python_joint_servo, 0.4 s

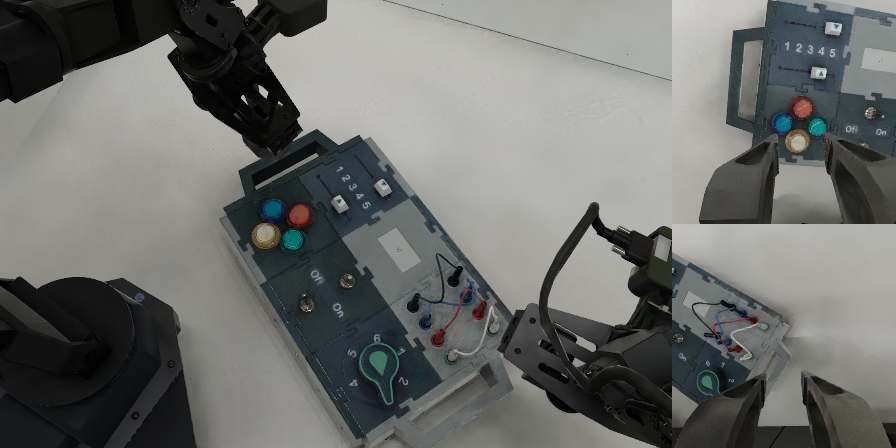R joints 51 -26 48 -10 52 57, 185 -111 214, 27 16 -95, 3 -99 -15, 30. L joints -4 -24 42 -12 58 19, 260 231 229, 19 -19 -96, -37 -92 11, 30. Camera -16 0 752, 38 21 -90, 48 -88 0
right.servo_j([0.898, -0.461, 0.835, -0.173, 0.916, 0.986])
right.gripper.move(0.030)
left.servo_j([-0.077, -0.417, 0.738, -0.210, 1.021, 0.337])
left.gripper.move(0.030)

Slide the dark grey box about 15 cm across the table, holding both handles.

right.servo_j([1.139, -0.305, 0.728, -0.281, 1.066, 1.553])
right.gripper.move(0.029)
left.servo_j([-0.042, -0.167, 0.581, -0.094, 1.016, 0.443])
left.gripper.move(0.029)
